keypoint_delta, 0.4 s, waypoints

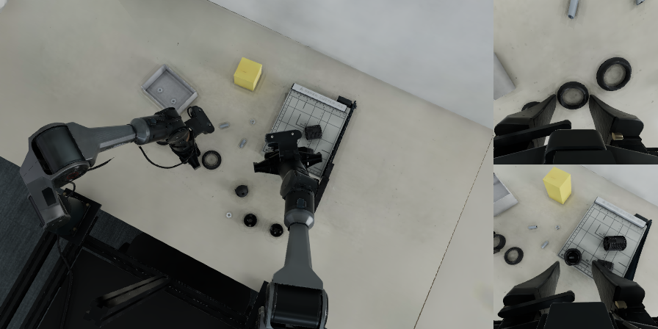R 94 995 225, -6 86 51, 99 -1 15, 53. L -170 1086 260, 0 100 0, 52 0 -85, 56. Camera 1101, 0 98 19, 100 0 0

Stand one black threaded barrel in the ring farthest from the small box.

R494525512497498501497499502 L501487500500500494496500503
